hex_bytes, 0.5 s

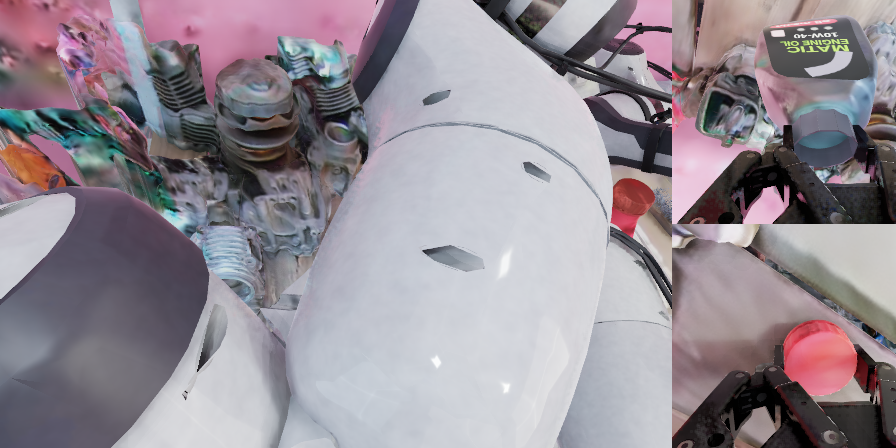R 470 692 660, 0 100 0, 67 0 -75, 56. L 175 387 536, -19 92 35, -88 0 -47, 50. Camera 698, 8 78 62, 99 -10 0

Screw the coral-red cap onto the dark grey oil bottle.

8008067FB7FC8097F9D1090A5619E180F802817E41
